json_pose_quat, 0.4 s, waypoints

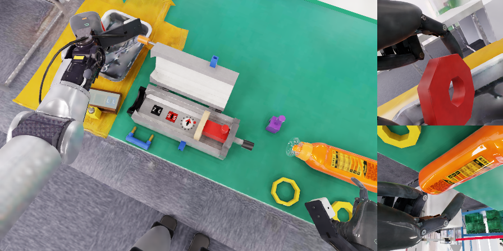R 378 -272 110, 55 28 -79, 82 -35 45, 98, tips 44 67 148, 60 164 151, 32 95 72, 10 104 72, -13 111 70. L 530 548 83, 18 23 -96, -60 -74 -29, 74, tips 48 -104 136, 49 -162 153, 18 -97 70, -3 -104 71, -18 -108 68. Camera 203 77 759, 25 12 -96, 45 -89 0
{"right": {"position": [0.378, -0.272, 0.110], "rotation": [0.057, 0.757, 0.566, 0.323], "gripper": 0.098, "thumb": [0.044, 0.067, 0.148], "index": [0.060, 0.164, 0.151], "middle": [0.032, 0.095, 0.072], "ring": [0.010, 0.104, 0.072], "little": [-0.013, 0.111, 0.070]}, "left": {"position": [0.530, 0.548, 0.083], "rotation": [0.140, -0.933, 0.329, -0.046], "gripper": 0.074, "thumb": [0.048, -0.104, 0.136], "index": [0.049, -0.162, 0.153], "middle": [0.018, -0.097, 0.070], "ring": [-0.003, -0.104, 0.071], "little": [-0.018, -0.108, 0.068]}}

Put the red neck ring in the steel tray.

{"left": {"position": [0.534, 0.550, 0.054], "rotation": [0.141, -0.933, 0.329, -0.048], "gripper": 0.068, "thumb": [0.048, -0.103, 0.136]}}
